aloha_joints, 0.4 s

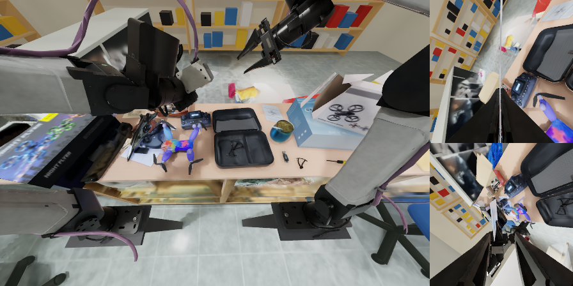R joints 12 112 117 -75 -46 57, 391 -106 293, 10 76 -65, -56 -50 -66, 39. L joints -44 81 55 -4 -24 37, 351 67 236, 85 -26 -46, -52 -51 -68, 2. Camera -21 -3 458, 57 -2 -82, -2 -100 1
[-0.768, 1.408, 0.954, -0.065, -0.420, 0.646, 0.02, 0.202, 1.953, 2.044, -1.302, -0.806, 1.000, 0.44]

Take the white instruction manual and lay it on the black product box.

[-0.680, 1.288, 0.972, -0.360, -0.569, 0.583, 0.00, 0.202, 1.960, 2.050, -1.326, -0.808, 0.981, 0.45]
